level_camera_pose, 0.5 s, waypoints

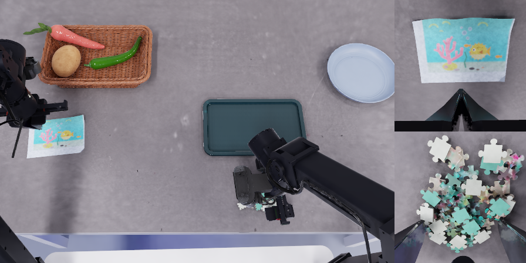R 187 835 215, 1 100 -1, -11 1 99, 72. L -356 747 351, 0 100 -2, 99 0 11, 0. Camera 848, 1 91 41, 100 -1 0
R547709304501600499489501599072 L411687338500600498599500511000

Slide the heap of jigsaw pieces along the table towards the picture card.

R544709304500600499488501599069
